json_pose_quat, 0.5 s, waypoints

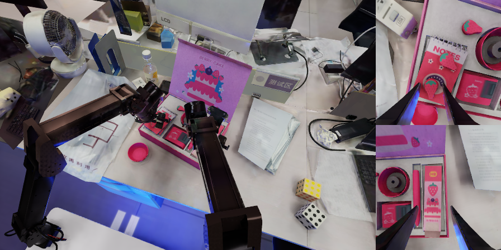R 463 -130 117, 45 -13 -88, -27 -96 0, 59. L 484 106 83, 32 -1 -95, -2 -100 0, 40. Camera 119 -162 756, 50 16 -85, 31 -95 0
{"right": {"position": [0.463, -0.130, 0.117], "rotation": [0.033, 0.961, -0.134, 0.241], "gripper": 0.059}, "left": {"position": [0.484, 0.106, 0.083], "rotation": [0.004, 0.987, -0.010, 0.160], "gripper": 0.040}}

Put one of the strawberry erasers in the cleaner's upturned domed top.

{"right": {"gripper": 0.058}, "left": {"position": [0.485, 0.107, 0.081], "rotation": [0.001, 0.986, -0.010, 0.165], "gripper": 0.017}}
